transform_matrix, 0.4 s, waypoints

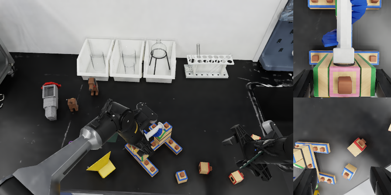R 295 -224 175, 36 34 -87, -67 -56 -49, 56. L 340 67 133, 20 -20 -96, -71 -71 0, 63. Camera -1 24 766, 65 3 -76, 5 -100 0
right matrix: 0.652 -0.667 0.360 0.295 -0.758 -0.559 0.337 -0.224 -0.024 -0.493 -0.870 0.175; gripper: 0.056
left matrix: 0.677 -0.709 0.198 0.340 -0.680 -0.705 -0.199 0.067 0.281 0.000 -0.960 0.133; gripper: 0.063

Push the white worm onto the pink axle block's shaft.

right matrix: 0.647 -0.672 0.361 0.295 -0.762 -0.554 0.336 -0.224 -0.026 -0.492 -0.870 0.175
left matrix: 0.683 -0.707 0.183 0.335 -0.679 -0.707 -0.199 0.065 0.270 0.012 -0.963 0.130; gripper: 0.022
